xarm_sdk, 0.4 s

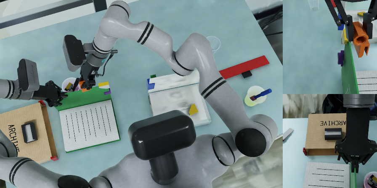R 366 136 275, -2 44 -90, 100 1 -2, 20. L 377 218 199, -1 -65 -76, -99 9 -6, 3. Camera -68 83 1194, 34 -12 -93, -32 -95 0
right.set_servo_cartesian([366.0, 136.0, 274.7, -178.5, -25.8, 89.6])
right.set_gripper_position(261)
left.set_servo_cartesian([377.2, 218.0, 198.6, -175.2, -40.2, -98.4])
left.set_gripper_position(39)

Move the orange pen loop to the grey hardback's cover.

right.set_servo_cartesian([351.0, 26.9, 289.7, -171.2, -27.0, 90.5])
right.set_gripper_position(0)
left.set_gripper_position(0)
